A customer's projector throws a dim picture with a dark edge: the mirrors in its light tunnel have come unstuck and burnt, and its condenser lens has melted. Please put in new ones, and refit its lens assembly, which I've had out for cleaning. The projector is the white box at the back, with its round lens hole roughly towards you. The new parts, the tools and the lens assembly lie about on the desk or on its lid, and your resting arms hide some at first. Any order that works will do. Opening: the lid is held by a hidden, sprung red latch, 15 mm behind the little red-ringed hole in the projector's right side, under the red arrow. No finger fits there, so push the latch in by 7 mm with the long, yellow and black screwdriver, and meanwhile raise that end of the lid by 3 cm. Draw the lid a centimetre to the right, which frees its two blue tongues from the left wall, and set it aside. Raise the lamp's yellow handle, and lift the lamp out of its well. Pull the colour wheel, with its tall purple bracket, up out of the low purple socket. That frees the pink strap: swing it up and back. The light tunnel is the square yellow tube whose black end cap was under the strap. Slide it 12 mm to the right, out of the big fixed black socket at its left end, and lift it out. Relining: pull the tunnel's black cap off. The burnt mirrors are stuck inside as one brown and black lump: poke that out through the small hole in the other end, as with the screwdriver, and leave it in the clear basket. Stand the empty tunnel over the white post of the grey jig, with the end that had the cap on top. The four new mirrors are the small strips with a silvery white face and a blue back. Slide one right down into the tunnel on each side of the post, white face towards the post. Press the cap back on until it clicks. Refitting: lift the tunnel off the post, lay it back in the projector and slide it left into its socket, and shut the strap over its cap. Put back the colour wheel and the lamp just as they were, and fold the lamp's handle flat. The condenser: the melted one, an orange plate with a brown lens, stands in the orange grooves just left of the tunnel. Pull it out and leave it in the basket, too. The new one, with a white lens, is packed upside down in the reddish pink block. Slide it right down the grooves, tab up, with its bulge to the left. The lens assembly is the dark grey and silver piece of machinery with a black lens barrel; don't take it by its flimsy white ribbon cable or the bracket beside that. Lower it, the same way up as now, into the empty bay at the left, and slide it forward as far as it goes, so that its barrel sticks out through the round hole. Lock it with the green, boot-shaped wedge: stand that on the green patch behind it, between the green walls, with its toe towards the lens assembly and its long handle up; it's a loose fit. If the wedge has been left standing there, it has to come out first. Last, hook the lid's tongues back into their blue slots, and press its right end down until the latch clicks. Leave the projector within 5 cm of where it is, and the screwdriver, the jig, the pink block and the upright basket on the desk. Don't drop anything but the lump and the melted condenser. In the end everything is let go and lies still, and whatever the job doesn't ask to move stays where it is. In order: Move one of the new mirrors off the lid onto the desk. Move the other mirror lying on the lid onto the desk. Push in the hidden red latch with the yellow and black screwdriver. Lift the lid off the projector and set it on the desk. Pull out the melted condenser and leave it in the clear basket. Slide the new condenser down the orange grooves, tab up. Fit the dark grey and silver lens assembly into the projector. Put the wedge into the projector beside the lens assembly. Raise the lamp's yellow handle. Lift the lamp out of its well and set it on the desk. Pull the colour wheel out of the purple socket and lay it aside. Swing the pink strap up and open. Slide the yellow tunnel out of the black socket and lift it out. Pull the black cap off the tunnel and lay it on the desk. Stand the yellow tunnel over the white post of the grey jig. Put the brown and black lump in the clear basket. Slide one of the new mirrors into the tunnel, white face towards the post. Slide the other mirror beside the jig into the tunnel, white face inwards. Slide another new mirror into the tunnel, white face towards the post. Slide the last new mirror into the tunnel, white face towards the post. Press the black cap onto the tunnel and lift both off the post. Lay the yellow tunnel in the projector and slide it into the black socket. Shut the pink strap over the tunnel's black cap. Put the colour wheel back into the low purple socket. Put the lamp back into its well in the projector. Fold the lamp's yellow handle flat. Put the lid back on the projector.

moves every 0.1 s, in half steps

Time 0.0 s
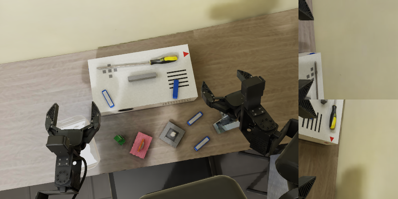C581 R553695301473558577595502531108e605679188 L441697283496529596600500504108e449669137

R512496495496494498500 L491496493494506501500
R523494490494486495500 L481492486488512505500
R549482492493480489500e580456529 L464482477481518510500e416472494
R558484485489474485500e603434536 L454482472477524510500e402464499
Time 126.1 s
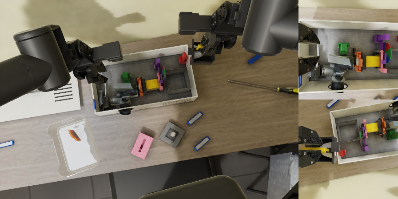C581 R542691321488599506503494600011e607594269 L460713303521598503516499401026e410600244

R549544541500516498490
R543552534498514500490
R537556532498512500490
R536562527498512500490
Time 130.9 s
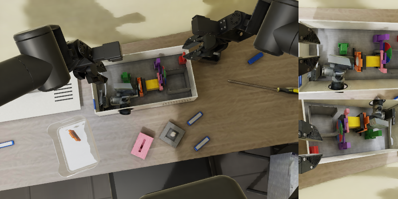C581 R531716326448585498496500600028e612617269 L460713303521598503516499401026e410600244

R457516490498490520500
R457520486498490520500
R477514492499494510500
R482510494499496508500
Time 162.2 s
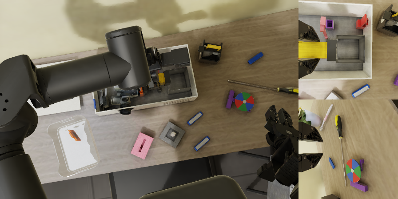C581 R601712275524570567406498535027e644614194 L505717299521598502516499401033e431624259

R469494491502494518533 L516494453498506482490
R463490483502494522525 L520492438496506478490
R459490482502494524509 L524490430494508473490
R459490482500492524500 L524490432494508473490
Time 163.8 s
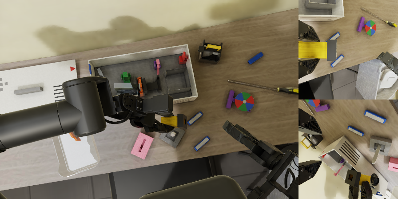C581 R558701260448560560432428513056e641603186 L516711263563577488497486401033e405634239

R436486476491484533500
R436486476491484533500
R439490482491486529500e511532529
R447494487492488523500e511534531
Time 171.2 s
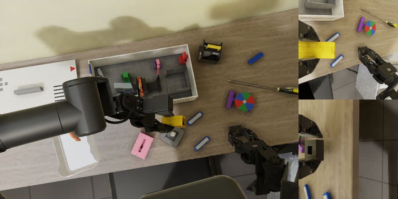C581 R579743257491586551401499485041e644624221 L517711263563577488498486401033e405635239

R500518496
R500512496
R500506496
R500502496
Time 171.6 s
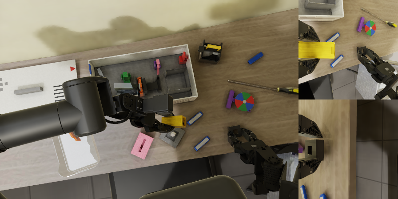C581 R579745257491586551401499485041e643625223 L517711263563577488498486401033e404635238

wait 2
R500502498498498498516 L495494510504494496490
R500502498498498498516 L492490519509490493490
R499484494500500500514 L487484531513482489490
R499468488500500502506 L484478539517478486490
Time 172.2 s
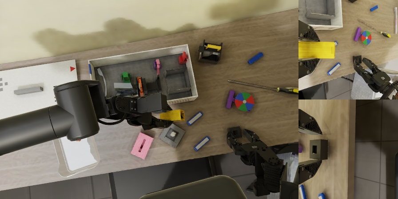C581 R579744255492587549401500484055e643624220 L515708269568573500506494400033e401635233

R502448480 L482478539517478486490
R504434482 L483480535515480485490
R503448488 L490486521511486489490
R486450505503500506493 L490490521511486491490
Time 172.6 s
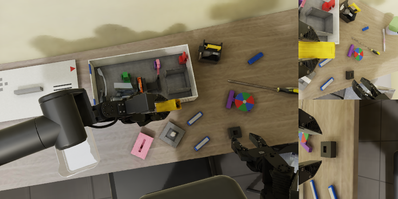C581 R579733252491586550401499484055e645616204 L512705276573566517519504402033e396636225

R469444513505496514493 L490486525511484491490
R464440517505496516494 L487486527511484491490
R464450523505496516500 L490484525511486489490
R451452530506492521500 L488486525513486489490
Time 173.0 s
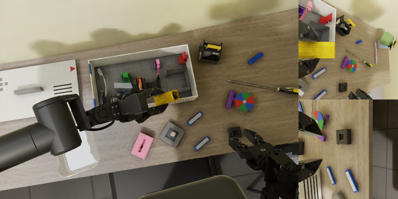C581 R573724255480584551402489481049e645611196 L510702281575560528528510405033e393636221

R449454531508492523500 L486486527513484491490
R470472521505496512500 L493494513507490495490
R470472521505496512500 L495492514507490493490
R455460528504492518500 L490486523511486491490
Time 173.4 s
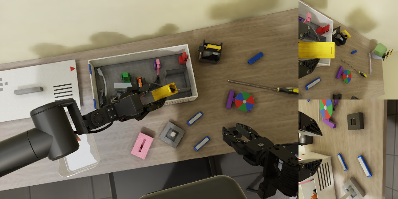C581 R563716260466578552406476476049e644610195 L508699286575552541538516409033e392638217

R447452533506492523500 L486486527511484491490
R447452535508492523500 L491494515507492495490
R447452533508492523500 L496500504
R447452535508492523500
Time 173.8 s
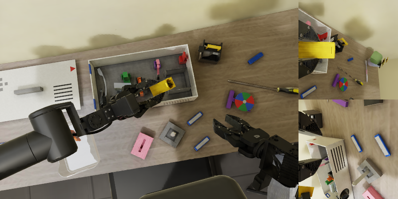C581 R552707266451569553413462470049e645611196 L507697289574548547543519412033e392638215

R468470523505496514500
R470472521505496512500
R457464526504492518500
R447454533508492523500
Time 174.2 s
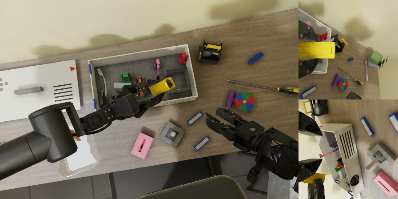C581 R544700271441561553419452465049e645614200 L507697289574548547543519412033e392638215

R449454535508492523500
R447454531506492523500
R449454533506492523500
R468472519505494514500
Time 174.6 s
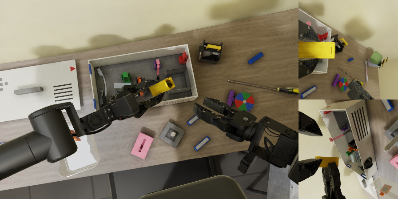C581 R534691276430549552430441460049e645617208 L507697289574548547543519412033e392638215

R468476521505494512500
R460472524505494514500
R458470524505494514500
R466478517503496512500
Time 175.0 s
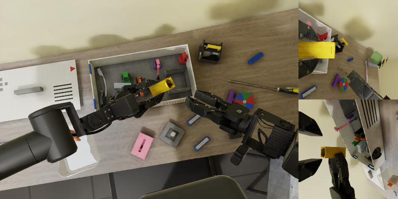C581 R527686281424540551437436456049e645619216 L507697289574548547543519412033e392638215

R472494516501498506500
R477506512
R481508510
R485506509
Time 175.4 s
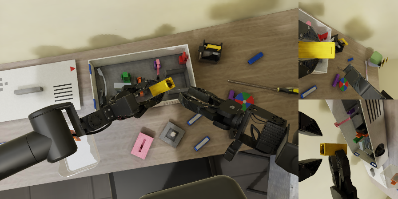C581 R523687283423539550438435455049e643621223 L507697289574548547543519412033e392638215

R487506509
R489506507
R489506507
R489506507
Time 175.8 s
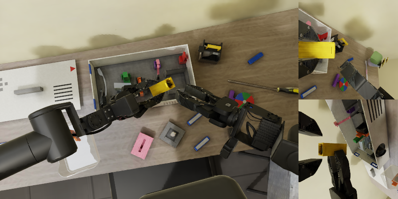C581 R521688285423539551438435455049e642623227 L507697289574548547543519412033e392638215

R491504505
R496502502
hold
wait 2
R492506503
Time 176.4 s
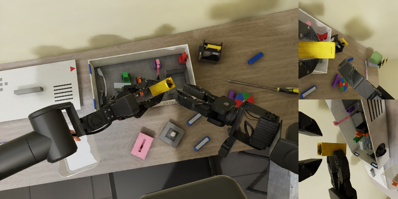C581 R519688286423539551438435455049e641623230 L507697289574548547543519412033e392638215

R483512509
R475518512
R473518512
R477516510
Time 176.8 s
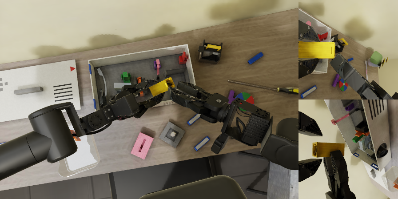C581 R515691288423539551438435455049e638626237 L507697289574548547543519412033e392638215

R481514508
R483510507
R485508507
R487506507
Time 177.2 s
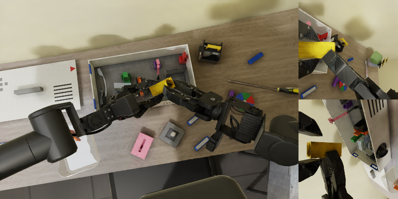C581 R512693290423539550438435455049e635627242 L507697289574548547543519412033e392638215

R491506505
R491504505
R491504505
R491502505
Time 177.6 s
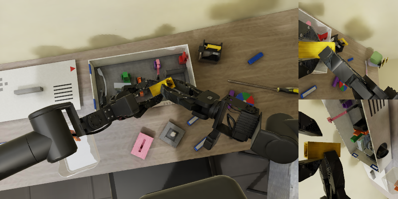C581 R510694291423539550438435455049e634628244 L507697289574548547543519412033e392638215

R494502503500502500460
R498500502500502500460
R498500500500500500462
R500500500500500500467
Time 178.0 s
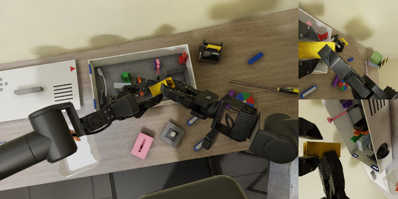C581 R510694291423539551438435456034e633629245 L507698289574548547543519412033e392638215

R500500500500500500467
R500500500500500500467
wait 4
L500500500500500500515
L500500500500500500515
L500500500500500500513
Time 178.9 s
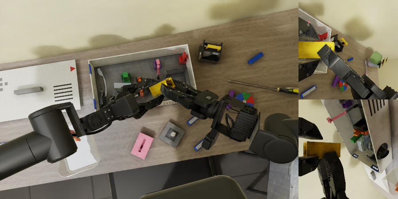C581 R510694291423539551438435456034e633629245 L507697289574548547543519412041e392638215

L500502500500498500505
hold
hold
hold
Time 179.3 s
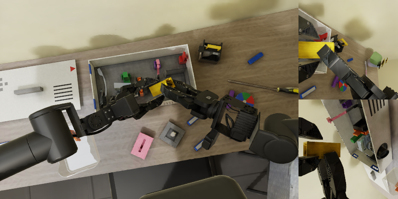C581 R510694291423539551438435456034e633629245 L507697289574548547544519412046e391638214

L481490488
L464478477
L459476468498510502491
L465478461496522502491
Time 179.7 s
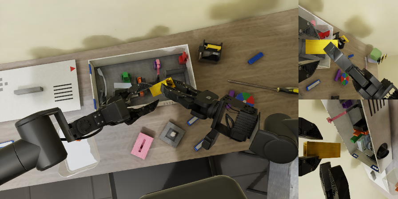C581 R510694291423539551438435456034e633629245 L502694284576548544541517410044e388634209

R513502487501496492490 L483492470496528504493
R528504476501492484490 L500504478495532506500
R541504464504490478490 L508508481496532504500
R550506456504488474490 L508506483498530504500
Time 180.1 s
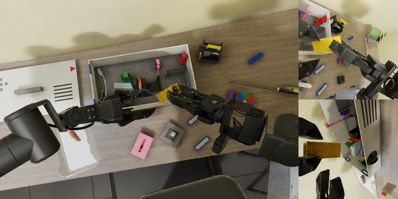C581 R516697285426548546433444451034e638625238 L501694277583552521516514402037e388632209

R541506464502490480490 L505508488498522504500
R535506465504490480490 L507506489498520502500
R536510453504488476490 L507508485496524504500
R534508457504490478490 L505506486496522504500
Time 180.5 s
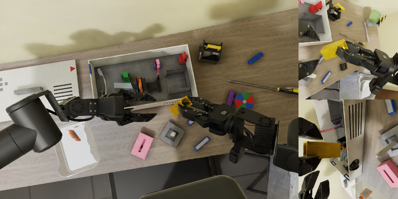C581 R524700276431560541429457444034e642622227 L503696273584554506500511401037e390633214

R524510454506488480490 L507506489498524502500
R517516441508484477490 L508508483496528504500
R511514449506488482490 L505508486496522504500
R496514451507484485490 L507506487498524504500
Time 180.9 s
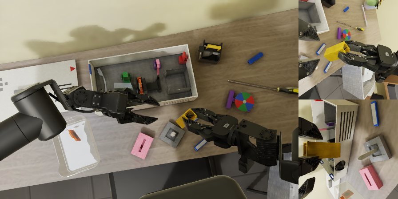C581 R528703266437567539430471435034e643621223 L504697269582556489482507402037e392634220

R491522449512480483490 L506510482496528504500
R486516455507482487490 L507506489498520502500
R481514464507484489490 L505508490498518502500
R476510474513484491490 L505508484498522504500
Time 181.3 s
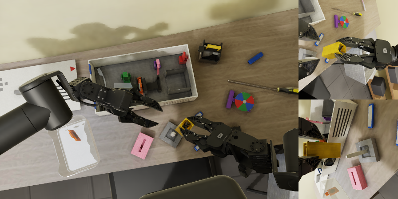C581 R525706260439570537436484425034e642622229 L506698266579556474466504406037e396635226

R476510472511484493490 L505506488498520504500e519496534
R484510474507488495490 L503504492498514502500e514494525
R485506485509490495490 L503504494498512502500
R485506487509490495490 L503504492498512502500
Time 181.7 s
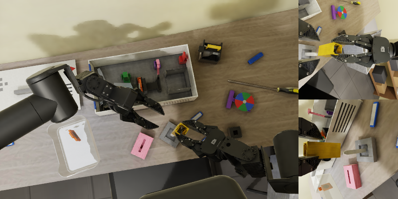C581 R522708257440570537441492419034e639624236 L507699263575557465456502410037e399635231

R485506487506490497490 L503504492498512502500
R487506489506492497490 L503506492498512502500
R487506491509492495490 L503504492500512502500
R487506491509492495490 L503504494500512502500
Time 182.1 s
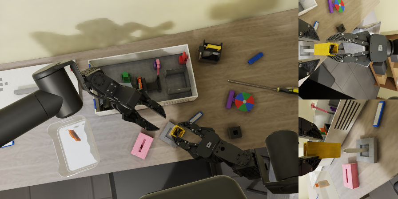C581 R519708256440570538446499416034e636626241 L507700261571557458449500414037e401636234

R493504491504494498490 L500504498500508502500
R499502494
Re497494508
Re495494510
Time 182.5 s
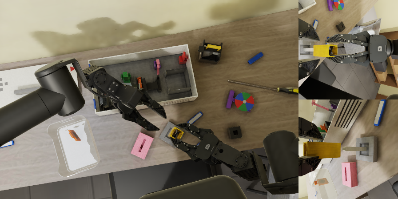C581 R519709254439570537448500415034e635626243 L508700261570557456447500415037e402636235

hold
hold
hold
hold
R500504500498500498490
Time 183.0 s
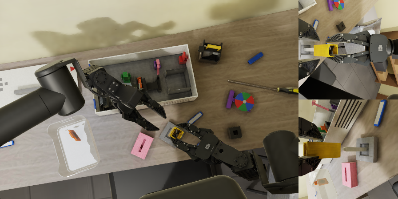C581 R519709254439570537448500415034e635625244 L507700261569557456447500415037e402636235

R502508502
R502510504498500496490
R502514502
R500512502498500498490
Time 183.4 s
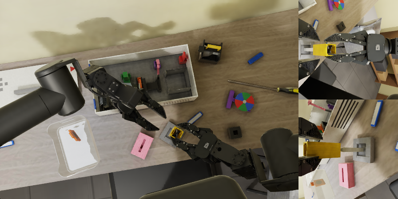C581 R519711255441572537447500415034e634626246 L507700261569557456447500415037e402636235

R502512500
R500512500
R500514500
R500516496
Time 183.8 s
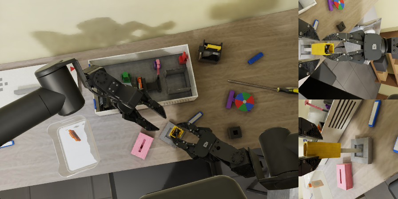C581 R520713255441572536447500415034e633626247 L507700261569557456447500415037e402636235

R500516496
R500514496
R502516496
R505518494
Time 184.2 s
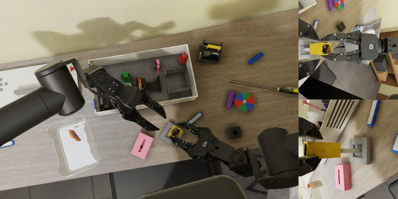C581 R519715256441572537447500415034e632628248 L507700261569557456447500415037e402636235

R505518494
R503520494e491502511
R503520494e491504513
R505518494
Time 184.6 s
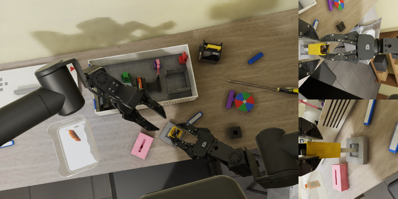C581 R519719255441572537447500415034e631628250 L507700261569557456447500415037e402636235

R504516496
R503518494
R503518494
R503514494
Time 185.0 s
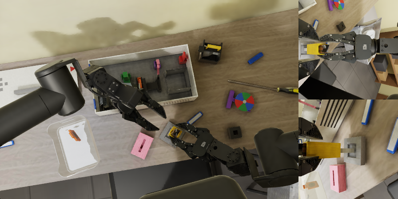C581 R519721256441572537447500415034e630629250 L507700261569557456447500415037e402636235

R505508494
R503506494
R503506494
R503504494
R505504494
R504504496
R502504496
